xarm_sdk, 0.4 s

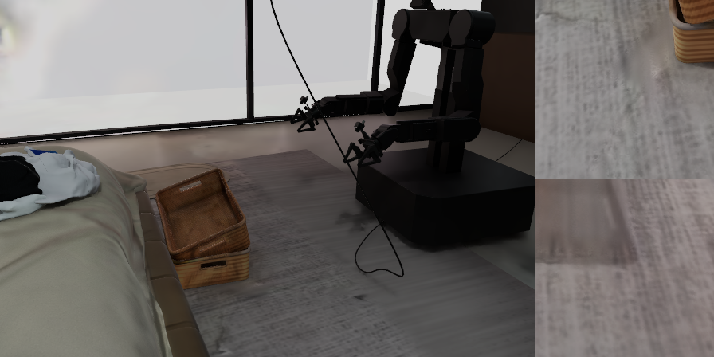R 610 -282 426, 83 -12 -54, -3 -98 17, 99. L 609 282 425, 84 11 -54, 3 -99 -16, 99. Base. Camera 1371 1700 941, -28 -90 -34, -95 30 0
right.set_servo_cartesian([610.4, -282.3, 426.0, 162.2, -55.3, 13.0])
right.set_gripper_position(844)
left.set_servo_cartesian([609.3, 282.3, 425.2, -163.6, -55.9, -11.9])
left.set_gripper_position(844)
base.move(0.0, 0.0, 0.0)

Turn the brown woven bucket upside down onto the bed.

right.set_gripper_position(849)
left.set_servo_cartesian([609.3, 282.3, 425.3, -163.6, -56.0, -12.0])
base.move(17.5, 8.6, -0.4)
